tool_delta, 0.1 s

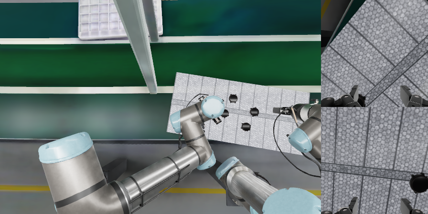R 572 909 98, 1 98 18, -100 0 7, 74. L 214 911 96, 18 98 6, -55 5 84, 74. Camera 993, -3 99 13, 100 3 0

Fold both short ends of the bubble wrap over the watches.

R499389508501513507501 L588568487492510450499
